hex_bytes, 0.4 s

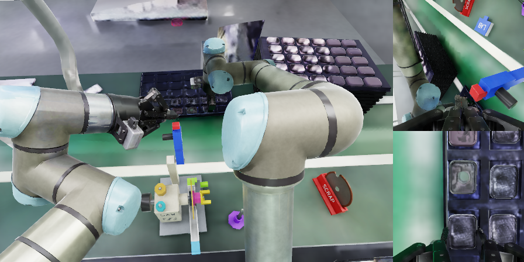R 62 732 632, 0 100 0, -7 0 100, 39. L -65 412 328, 66 60 45, -45 80 -40, 2. Camera 770, 0 83 56, 100 0 0

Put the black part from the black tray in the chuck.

8007FB7F6800800800FFF800800800800800800FAA
